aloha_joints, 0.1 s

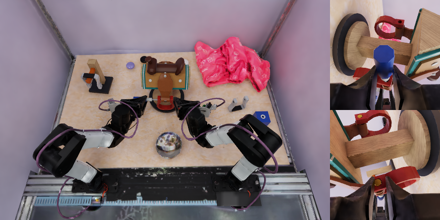R joints 42 92 27 51 28 101, 349 -59 125, 94 22 -24, -26 3 -97, 20. L joints -33 85 25 46 -19 -96, 356 96 129, 94 -23 -26, 25 -5 97, 22. Camera -161 -26 951, 49 2 -87, 0 -100 -3
[-0.581, 1.490, 0.429, 0.798, -0.339, -1.672, 0.24, 0.731, 1.612, 0.474, 0.882, 0.487, 1.767, 0.22]

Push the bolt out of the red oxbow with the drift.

[-0.623, 1.490, 0.438, 0.782, -0.374, -1.698, 0.10, 0.740, 1.611, 0.474, 0.883, 0.434, 1.763, 0.23]
